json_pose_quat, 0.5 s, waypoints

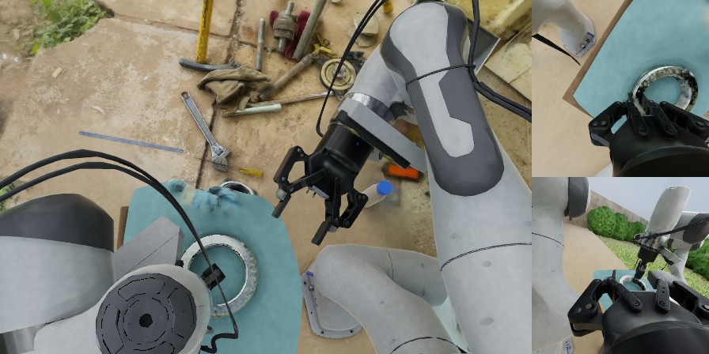R 68 -170 503, -83 54 -12, 50 83 26, 71. L -30 -7 383, 1 1 -100, 64 -77 0, 23. Camera -7 -73 1016, 28 -10 -95, -2 -100 10
{"right": {"position": [0.068, -0.170, 0.503], "rotation": [0.607, -0.115, -0.738, -0.270], "gripper": 0.071}, "left": {"position": [-0.030, -0.007, 0.383], "rotation": [0.005, -0.941, -0.339, -0.007], "gripper": 0.023}}

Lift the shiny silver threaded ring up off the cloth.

{"right": {"gripper": 0.070}, "left": {"position": [-0.021, -0.010, 0.450], "rotation": [-0.055, -0.952, -0.255, -0.161], "gripper": 0.000}}
